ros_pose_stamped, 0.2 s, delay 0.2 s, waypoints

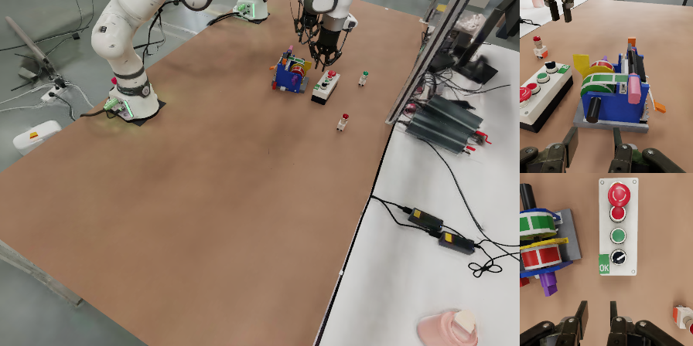R 618 -81 190, -2 4 -100, 100 1 -2, 28. L 453 156 150, 22 -79 -57, -96 -28 0, 40. Camera 859 -1163 863, -24 55 -80, 88 47 6
right_pose: {position: {x: 0.6178, y: -0.0807, z: 0.1902}, orientation: {x: -0.702, y: -0.712, z: -0.007, w: 0.018}}
right_gripper: {position: 0.0280}
left_pose: {position: {x: 0.4530, y: 0.1563, z: 0.1496}, orientation: {x: 0.708, y: -0.532, z: 0.370, w: 0.281}}
left_gripper: {position: 0.0403}

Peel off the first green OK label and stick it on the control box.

finished: true
